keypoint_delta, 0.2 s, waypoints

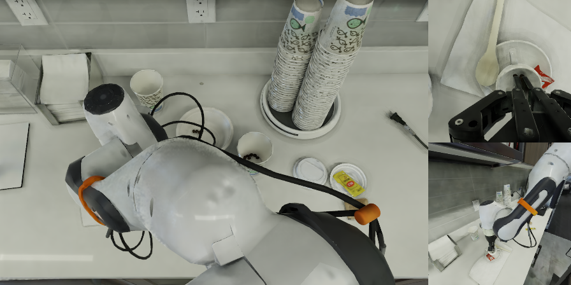R -189 831 328, 1 100 0, -81 0 -58, 8. Camera 893, -1 89 45, 100 1 0

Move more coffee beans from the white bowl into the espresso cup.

R499500502505501504493501496
